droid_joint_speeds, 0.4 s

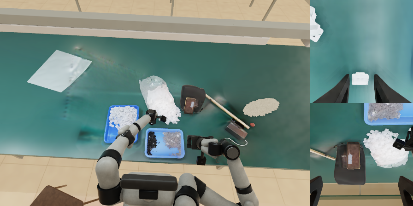R joints 51 77 111 -142 15 -68 -84, 278 -247 340, 55 2 -83, -2 100 1, 89. L joints -43 -7 -49 -40 -40 25 -68, 542 15 12, -1 0 -100, -99 12 1, 29. Camera -92 -6 1215, 57 0 -82, 5 -100 3

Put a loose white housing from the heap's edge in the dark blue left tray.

[0.00, 0.00, 0.00, 0.00, 0.00, 0.00, 0.00, 0.01, 0.00, 0.01, 0.00, -0.01, 0.02, 0.00, 0.01, 0.78]
